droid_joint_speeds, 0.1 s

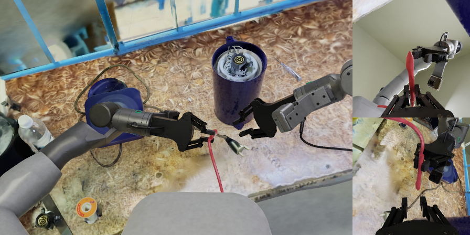R joints 110 51 -119 -87 50 -36 55, 415 -57 168, -12 83 -55, 65 48 59, 23. L joints -62 49 71 -87 129 41 57, 384 10 177, -18 -98 0, 74 -14 66, 10. Camera -4 -9 845, 54 13 -83, 9 -99 -9

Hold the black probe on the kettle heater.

[-0.10, -0.02, 0.20, 0.14, -0.17, 0.02, 0.21, 0.67, -0.11, 0.07, 0.05, -0.12, 0.04, -0.42, -0.06, 1.00]
